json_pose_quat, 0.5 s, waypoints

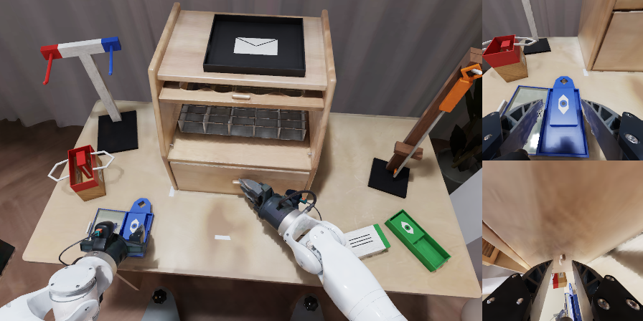R 497 -22 91, 71 68 -17, -12 -12 -98, 31. L 369 270 63, 79 0 -61, 0 -100 0, 65. Camera 83 -40 821, 56 3 -83, 5 -100 0
{"right": {"position": [0.497, -0.022, 0.091], "rotation": [0.591, -0.705, 0.301, -0.253], "gripper": 0.031}, "left": {"position": [0.369, 0.270, 0.063], "rotation": [0.001, -0.898, 0.000, -0.440], "gripper": 0.065}}

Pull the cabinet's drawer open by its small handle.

{"right": {"position": [0.498, -0.018, 0.091], "rotation": [0.592, -0.704, 0.301, -0.252], "gripper": 0.000}, "left": {"position": [0.369, 0.270, 0.062], "gripper": 0.066}}
